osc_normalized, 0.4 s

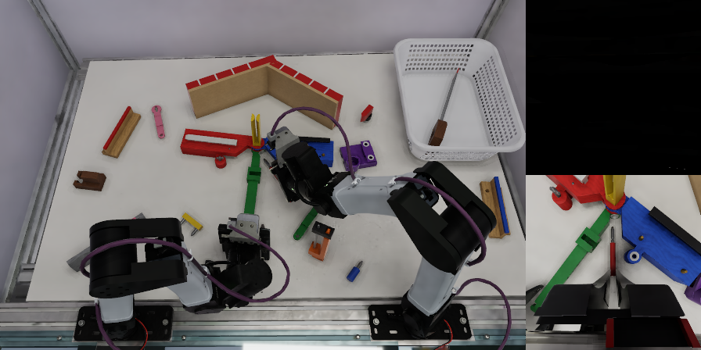R 320 -37 19, 63 41 -66, 54 -84 0, 10. L 207 44 22, 98 -12 -17, 12 99 1, 54. Camera -177 -14 929, 50 3 -87, 0 -100 -3

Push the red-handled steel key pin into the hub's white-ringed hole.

[0.000, 0.000, 0.000, 0.000, 0.000, 0.000, 1.00, -0.001, -0.001, 0.005, 0.000, 0.000, 0.000, -0.22]
